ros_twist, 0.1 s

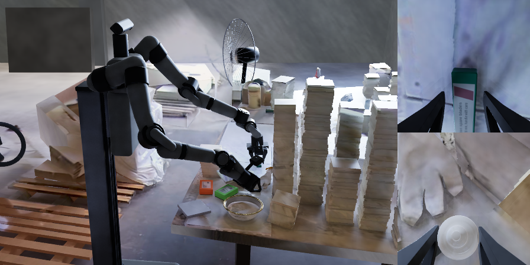R 554 -86 35, 54 48 -70, 66 -75 0, 39. L 571 228 15, 10 -4 -99, -99 -6 -10, 41. Camera 504 -1749 881, -11 93 -34, 99 11 0

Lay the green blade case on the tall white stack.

right_twist: {linear: {x: 0.000, y: 0.000, z: 0.000}, angular: {x: 0.00, y: 0.00, z: 0.00}}
right_gripper: {position: 0.037}
left_twist: {linear: {x: 0.006, y: 0.005, z: 0.000}, angular: {x: 0.00, y: 0.00, z: 0.00}}
left_gripper: {position: 0.041}
